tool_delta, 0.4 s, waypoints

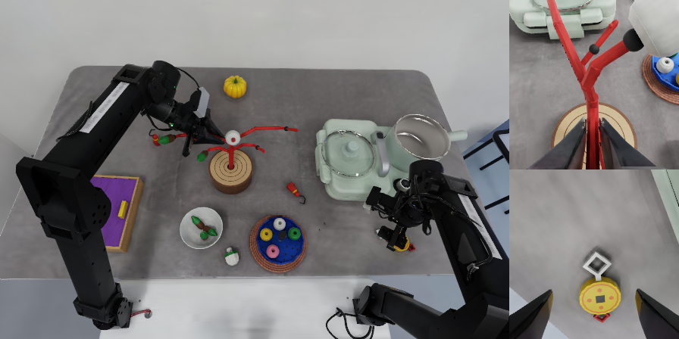R 383 682 199, 9 100 1, 55 -6 83, 64. L -64 573 385, 77 64 -8, -10 0 -100, 8. Camera 770, 4 89 46, 100 -4 0

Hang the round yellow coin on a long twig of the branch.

R470506519504506491499 L493501504499495499492
